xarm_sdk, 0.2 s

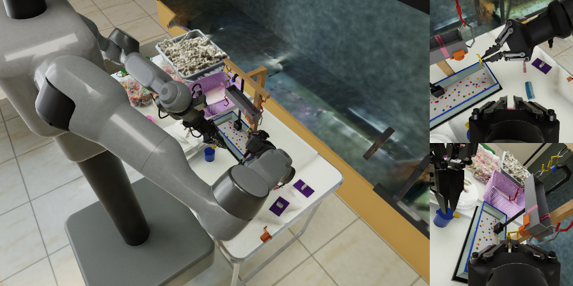R 516 -152 194, 36 77 -52, 77 7 64, 7. L 393 -156 207, 49 -31 -82, -53 -85 1, 14. Camera -15 -706 1059, 35 53 -77, 83 -55 0
right.set_servo_cartesian([515.8, -152.4, 194.2, 129.1, -34.6, 130.1])
right.set_gripper_position(66)
left.set_servo_cartesian([393.4, -155.5, 207.0, 179.5, -35.2, -31.6])
left.set_gripper_position(134)

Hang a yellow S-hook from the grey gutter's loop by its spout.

right.set_servo_cartesian([524.3, -153.3, 204.7, 130.4, -37.8, 126.4])
right.set_gripper_position(0)
left.set_servo_cartesian([393.3, -152.8, 205.2, 179.9, -35.1, -31.8])
left.set_gripper_position(130)
